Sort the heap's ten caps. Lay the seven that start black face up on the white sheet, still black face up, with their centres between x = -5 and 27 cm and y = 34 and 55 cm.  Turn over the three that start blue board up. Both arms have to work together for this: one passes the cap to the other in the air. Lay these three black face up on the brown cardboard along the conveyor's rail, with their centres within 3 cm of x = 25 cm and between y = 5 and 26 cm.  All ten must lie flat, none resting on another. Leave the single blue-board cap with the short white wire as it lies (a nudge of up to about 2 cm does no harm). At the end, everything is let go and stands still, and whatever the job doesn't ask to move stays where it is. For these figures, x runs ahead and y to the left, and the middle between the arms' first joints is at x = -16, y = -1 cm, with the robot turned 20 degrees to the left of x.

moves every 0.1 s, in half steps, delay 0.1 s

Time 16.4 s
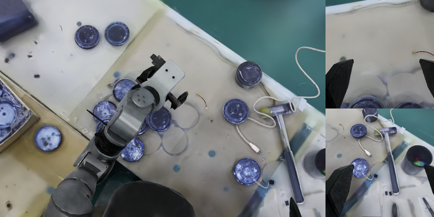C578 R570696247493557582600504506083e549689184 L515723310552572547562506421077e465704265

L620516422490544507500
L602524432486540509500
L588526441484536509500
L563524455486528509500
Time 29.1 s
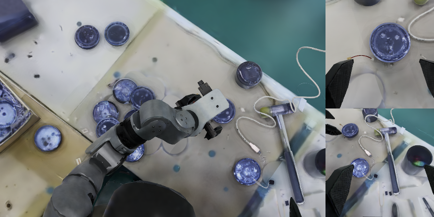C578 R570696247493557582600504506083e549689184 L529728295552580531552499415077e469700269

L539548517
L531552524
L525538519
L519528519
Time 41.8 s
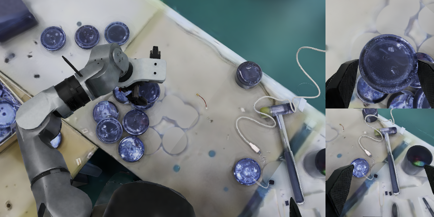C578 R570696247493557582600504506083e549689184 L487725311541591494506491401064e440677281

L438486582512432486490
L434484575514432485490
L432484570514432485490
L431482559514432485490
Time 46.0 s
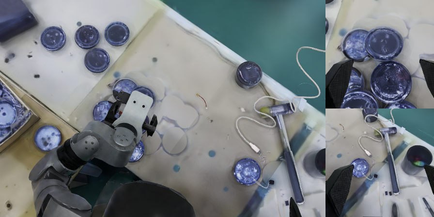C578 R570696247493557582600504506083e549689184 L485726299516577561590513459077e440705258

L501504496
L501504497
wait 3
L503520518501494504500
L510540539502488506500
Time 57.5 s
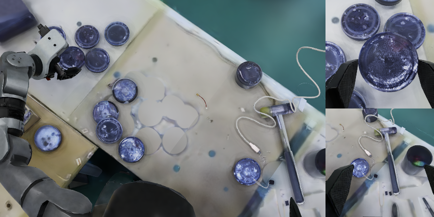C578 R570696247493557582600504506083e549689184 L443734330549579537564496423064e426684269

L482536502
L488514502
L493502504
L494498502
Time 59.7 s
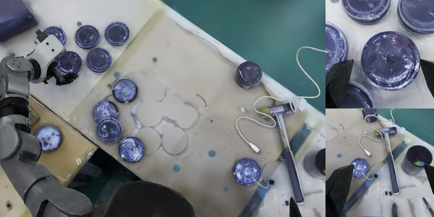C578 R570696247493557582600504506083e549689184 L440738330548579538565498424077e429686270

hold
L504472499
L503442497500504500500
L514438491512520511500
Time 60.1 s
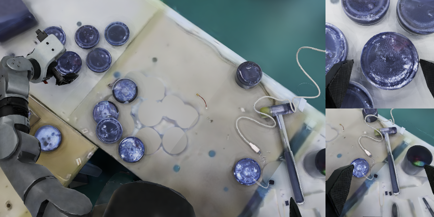C578 R570696247493557582600504506083e549689184 L439735330547580537564498423077e427684269

L527448487521534521500
L538470480525548526500
L543476482527554527500
L540486475522560524500
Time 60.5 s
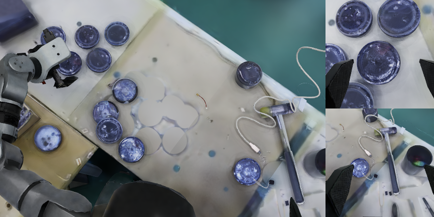C578 R570696247493557582600504506083e549689184 L445729326545582535543514411077e422680265

L535492466517564526500
L534492456512566524500
L534494447507568523500
L535494439505568522500
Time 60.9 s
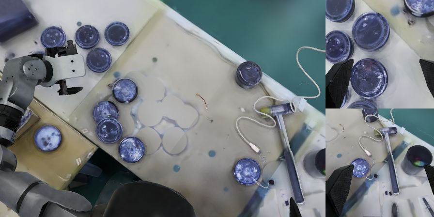C578 R570696247493557582600504506083e549689184 L451728319545586523503525403077e420678264

L536494434504568520500
L534494428503570518500
L534496422501570516500e493496492
L531496419495568512500e496500495
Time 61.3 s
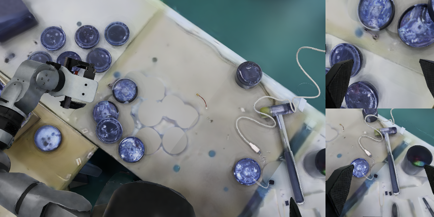C578 R570696247493557582600504506083e549689184 L457727306541591506461523411077e419675263

L530492423492564509500
L526490435491554505500
L521494439489548504500
L514498450487536500500
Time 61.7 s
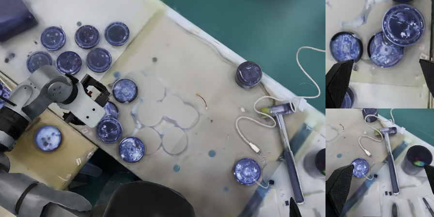C578 R570696247493557582600504506083e549689184 L461726294536592487432516428077e419676263

L513498460487530500500
L507498477493516498500
L505498490497506497500e501494504
L503498497
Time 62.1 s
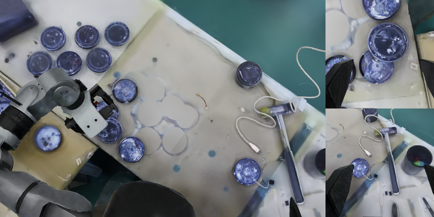C578 R570696247493557582600504506083e549689184 L462727289533592478423512437077e420676264

L504496499
L504496499
L504496501
L503496501
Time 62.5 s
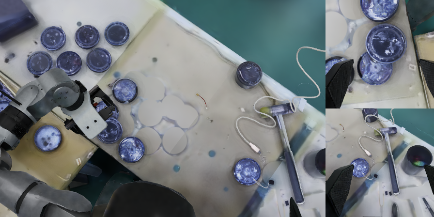C578 R570696247493557582600504506083e549689184 L462727288533592478423512437077e420675264

hold
hold
hold
hold
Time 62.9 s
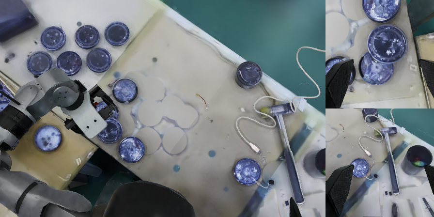C578 R570696247493557582600504506083e549689184 L462726289534591478424513437077e420676264

hold
L508522491504508499500
L514546483505514496500
L517560480506514498500
L515560481504510499500
L509548489503504501500
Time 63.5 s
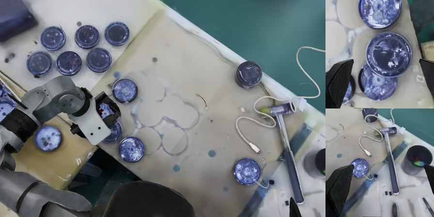C578 R570696247493557582600504506083e549689184 L466734285536591478421518442077e421680264

L506538492
L501524496
L499514496
L497508497
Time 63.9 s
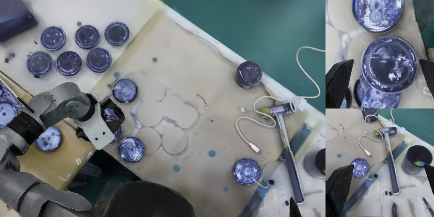C578 R570696247493557582600504506083e549689184 L467737285536591479420518442077e421682263

L497508497
L497508499501502502463
L497506499501502502463
L499504498501502502475
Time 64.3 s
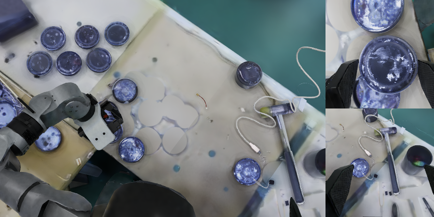C578 R570696247493557582600504506083e549689184 L467738285536591478420518443064e421682263

L499504498499500503476
L499504498499500503476
L499504498
L499504498
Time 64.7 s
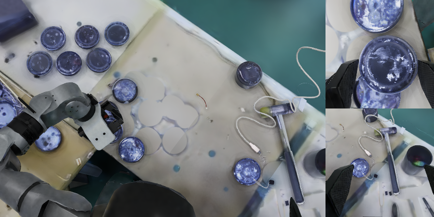C578 R570696247493557582600504506083e549689184 L467738285536591478420518443064e421682263

L499504498
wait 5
R500500500500500500494 L499474496
R500500500500500500494 L500444494500498500490
L498426521500476494490
L504424553502454485490
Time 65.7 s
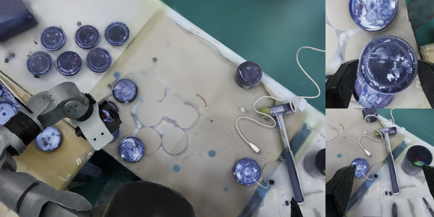C578 R570696247493557582600504506078e549689184 L465732285535592480421517440064e420679263

L495446571500436481490
L489460577500432481490
L482474575500428481490
L481478573502428480490
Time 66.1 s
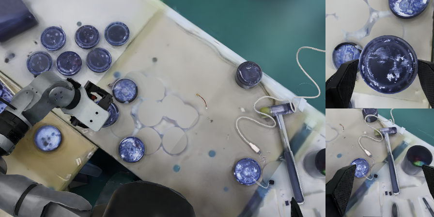C578 R570696247493557582600504506078e549689184 L463726298549587498456522413064e417674261

L475484567503428482490
L474486565505430482490
L470486560505430482490
Re498492492 L471486555505430482490e492506480
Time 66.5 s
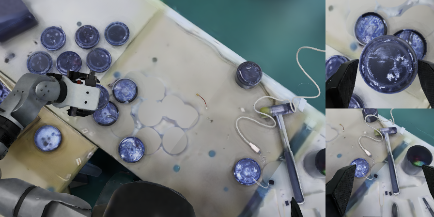C578 R570696247493557582600504506078e549689184 L459726306553583517492524403064e416673258

R478512515497492499500e499498498 L472484551503430484490e492508480
R453524531497484497500 L474482550505430482490
R418538553494474495500 L471482543505430484490
R395550560491470497500 L472486536505430482490
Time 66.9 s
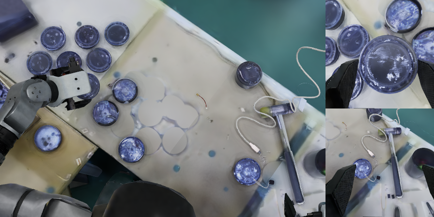C578 R561700254487559580599501515078e551688185 L452726314546579541539524411064e414675254

R377554562489470497500 L474484529505430482490
R369558556487470498500 L472486525505430482490
R350554549490466503500 L474486517503432484490
R346544550495470506500 L473488513503432484490
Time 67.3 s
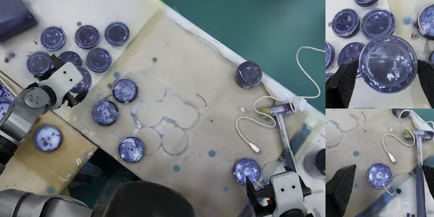C578 R544709262479566572595496531078e558684192 L448726317534575557571520432064e414679251

R344544538494474508500 L475490506502432485490
R349546526490478509500 L473494500502432485490
R349564501482480508500 L475496493502434485490e529572480
R342580478473472502500 L476498489502434485490e540578479
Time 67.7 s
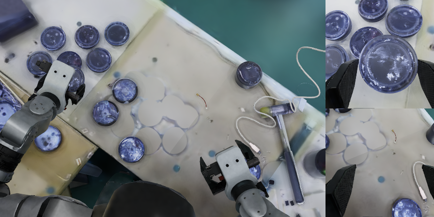C578 R514714273464564568588498548078e565682214 L443726317512572568596511472064e419690247

R363584470474468491500 L479504479502436487490
R380576477481466487500 L478508471501438489490
R402562482486470488500 L486518469503446491490
R417550488492474488500 L488524468503452491490
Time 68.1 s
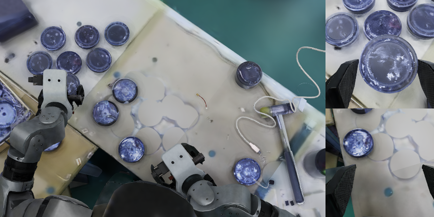C578 R495725270456571555579502561078e555697230 L440729313493572569600504505064e425700242

R438538490495480489500 L491536484505464494490
R448528493498482492500 L495546497503476497490
R472516498501488496500 L495542504503488501490
R485504500502492499500 L499534503
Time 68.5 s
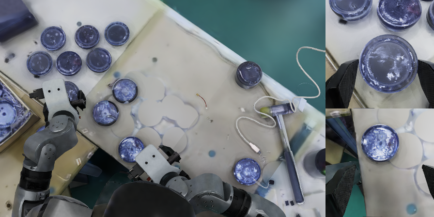C578 R486731268455575548573501568078e547701235 L438737311483572567597501524064e431706238

R492496500 L501516502
R494494502 L503506501
R494492502 L504502499
R492492500 L504502499
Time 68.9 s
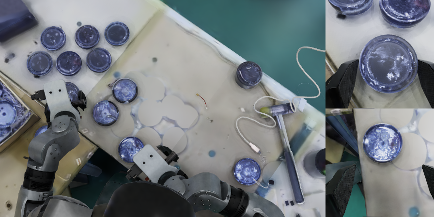C578 R486731268454575547573501569078e547702236 L438738311483572568597501524064e432706238

R494494500 L504502499
R494494500 L505502496
R496496501 L505502496
L503502497
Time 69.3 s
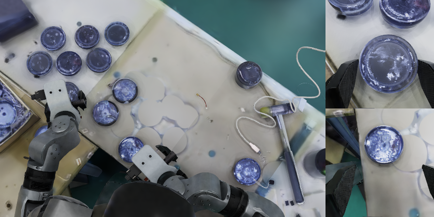C578 R485731268454575547572500570078e547701236 L438738311482571568597501524064e432706238

L503502497
L503502497
L503502497
L504502499
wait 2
R483518514 L502500499500502500514
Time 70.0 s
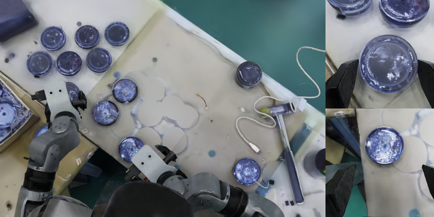C578 R485731268453575547572500570078e546702237 L438738311483571568597501524064e431706237

R467536527 L502500499500502500514
R463550535 L501474497500500500512
R470554537 L496444499
R479544527 L499432498
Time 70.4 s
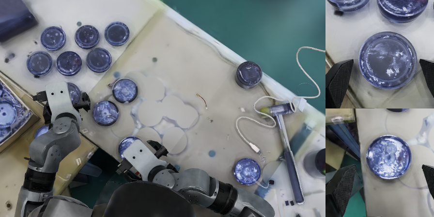C578 R479737273453575547571501570078e542703238 L439737310483573567597502523077e431706238

R486532521 L499434498
R495518512 L498456501
R498508507 L499474503
L497488503
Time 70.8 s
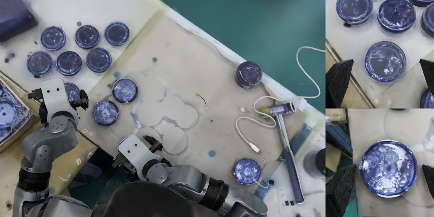C578 R477741275454575547572500570078e539703239 L439730309483572567597501523077e431705239

L497490505
R501500502501500497463 L495490506
R501500502501500497463 L495490506
R500502500501500497476 L497492505
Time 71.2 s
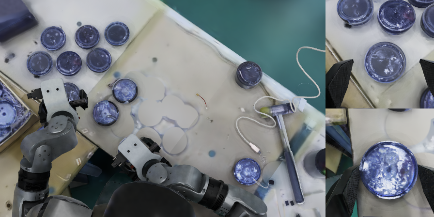C578 R477741275454575547572500570064e539704239 L439729309483572567597501523077e431705240

R500502500500502500477 L499496503
R500502500500502500477
R500502500500500500477
hold
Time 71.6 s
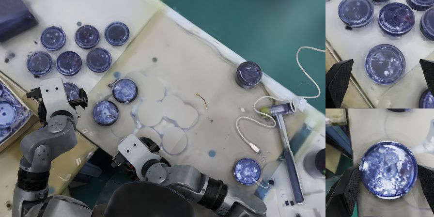C578 R477741276454575548572500570064e539704239 L439728310483571568597501523077e430705239

hold
R503470501499500503490 L510490499509510495500
R505438503497500505490 L524480497518520490500
R509414514491502532490 L539464496531534484500
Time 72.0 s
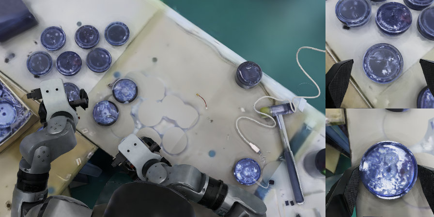C578 R478738276455575548572500569064e541703239 L441728309489570571598497518077e429704236

R512408526486502557490 L550452499540540479500
R522412537482504571490 L554444500545544477500
R517408541482502577490 L559440500547546477500
R518408543483504579490 L560440498547548475500
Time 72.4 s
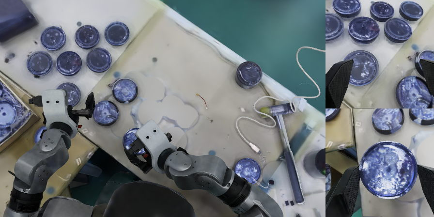C578 R481725280432561541568531566064e547701237 L450720308517551584598482490077e427701227

R523412545485506578490 L563442495547550475500
R525410547485506578490 L560446492547548475500
R529410545484506576490 L557452488545548475500
R531410547482506577490 L557452486543548476500
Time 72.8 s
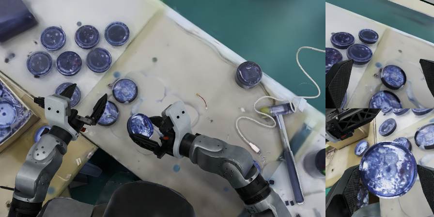C578 R485710287411526538545568558064e551700235 L462708306553518583584475452077e428701224

R535412546482506577490 L557454486541548477500
R535412546482506577490 L556456485541546477500
R535410546484504576490 L556458485541546477500
R537410545484504576490 L555458483541548477500
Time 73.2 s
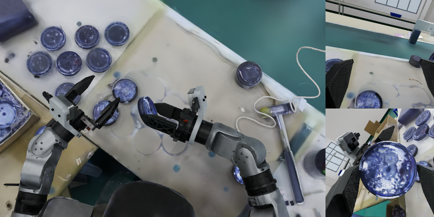C578 R489699294408496539516586548064e549700236 L471700305572492568566479428077e430704228

R537412543483504574490 L555460481541548477500
R535422537485504566490 L553464481538546475500
R533428532489504558490 L551466482536546476500
R527442525493504544490e466510513 L545472484529540480500
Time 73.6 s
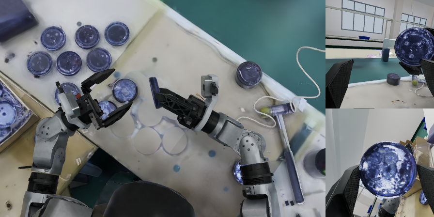C578 R494688300416467544484591538064e545701239 L480691302585467540540494409077e435708237

R522450518495504537490e464512511 L539476484526536483500
R516466512498502521490 L531480486518528484500
R514484506500502508490 L526484490515522487500
R507488502 L515492493508514491500
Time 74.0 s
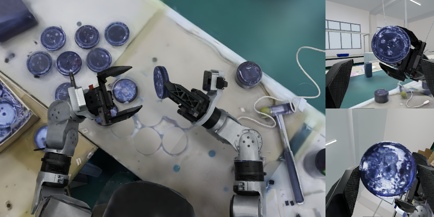C578 R496683302423456547470589535064e541703240 L486687300588455518523506403077e439709246

R503486501 L507496496502508493500
R502486499e493500504 L503500497
R502486499 L504498499
R502488499 L504498499
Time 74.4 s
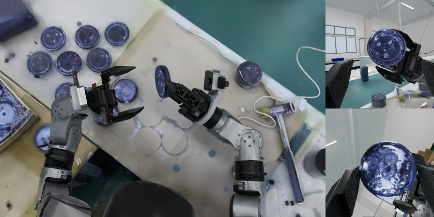C578 R496682303424455546470588536064e540702240 L486687300587454516521507403077e440709247

R502494499 L506496498
R500496500 L504498499
hold
hold
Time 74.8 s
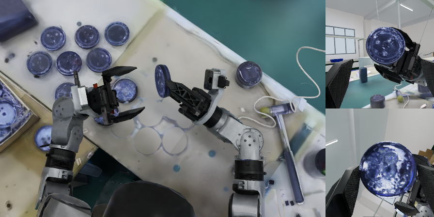C578 R496682303424455546470588536064e540702241 L487687300587453516521506402077e441709247

hold
hold
L524488503
L548476506501498502500
L561470506
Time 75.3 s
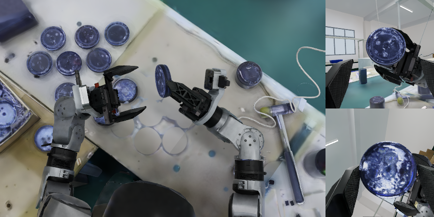C578 R497682303424454546469588537064e540702241 L491684300586451516521505402077e442710249

L560474504
L547482504
L537488503
L521496500
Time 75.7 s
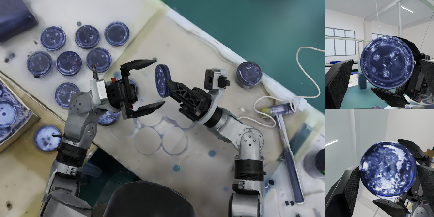C578 R496682303424455546470588537064e540702241 L498680301586452516521505402077e444710250

L510498499
L504500499
hold
L504502499501500502462
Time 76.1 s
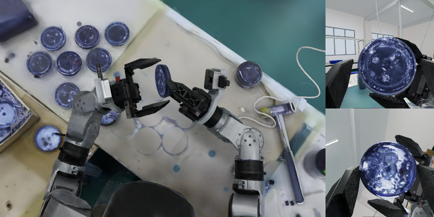C578 R496682303424455546470588537064e540702241 L499680301586452516521505402071e445710251

L504502499501500502462
L504500499501500502475
L504502499501500502476
L502502499501500502476
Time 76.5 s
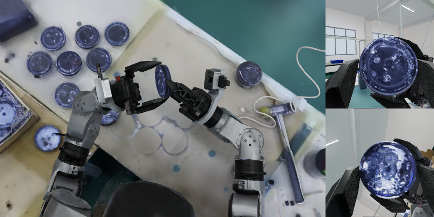C578 R497682303424454546469588537064e540702241 L499680302586453517522505403064e445710251

L502502499501500502476
hold
R499500498499500498515
R499500498499500498515
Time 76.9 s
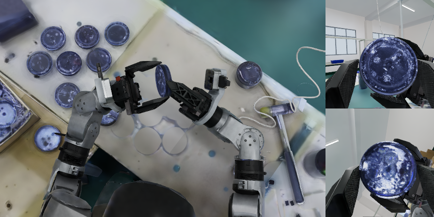C578 R497682303424455546470588537066e540702241 L499680302587453517522506403064e445710251

R499500498500500500513
L496496501
R525514486502502499500 L496496501
R548528472503504497500 L496496501
